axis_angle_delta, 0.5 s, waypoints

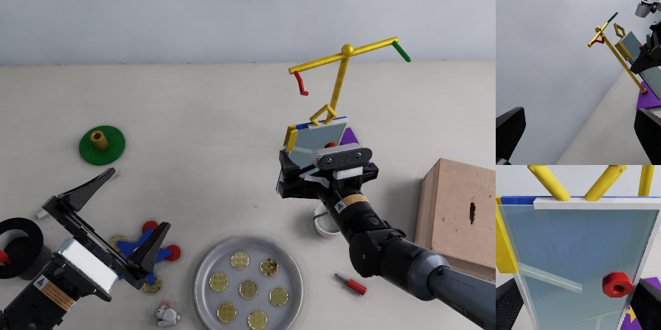R 377 -94 196, 87 33 -36, 29 -94 -15, 92. L 235 161 303, 82 -57 -3, -44 -61 -66, 99. Camera 2 -2 862, 47 2 -88, 2 -100 -1

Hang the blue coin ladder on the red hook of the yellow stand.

right position: 1.4 0.6 1.6; rotation: -0.52 -0.82 0.26 10.9; gripper: 8.0
left rotation: -0.24 0.94 0.24 0.1; gripper: 10.0
